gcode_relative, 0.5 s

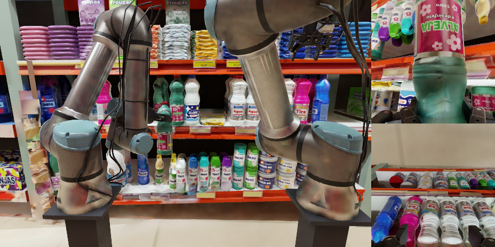R 369 -413 319, 48 -2 -88, 1 100 -2, 87. L 471 170 46, 81 -48 -33, 49 87 -6, 65. Camera -582 26 279, 97 4 -23, 4 -100 0

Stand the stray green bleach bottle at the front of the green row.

T1 G91 G1 X0.0 Y0.0 Z0.0 A0.0 B0.0 C0.0 S87.6
T2 G91 G1 X-4.8 Y18.2 Z52.6 A1.8 B0.8 C11.5 S26.0
